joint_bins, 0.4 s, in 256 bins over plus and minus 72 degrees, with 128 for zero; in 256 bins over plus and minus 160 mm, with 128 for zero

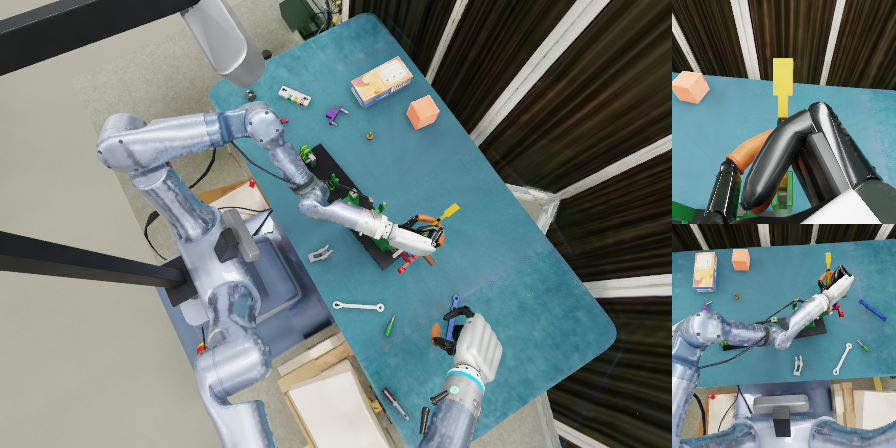R joints -7 -45 109 -91 124 54 -183, 362 -357 362, -17 76 -63, 99 12 -12, 16, tips -34 96 110, -58 111 138, -43 77 79, -57 76 66, -73 78 56. L joints -101 -103 -16 -68 35 48 120, 513 -176 249, 85 15 -51, 17 -99 -2, 6, tips 11 98 112, 34 113 138, 30 83 80, 44 81 69, 59 84 56. Camera 197 -224 1051, 12 20 -97, 87 -50 0

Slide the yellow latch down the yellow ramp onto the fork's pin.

128 128 128 128 128 128 128 55 128 128 128 128 128 128 128 128 128 128 128 128 128 128 128 128 124 130 130 131 133 130 0 128 128 128 128 128 128 128 128 128 128 128 128 128 128 128
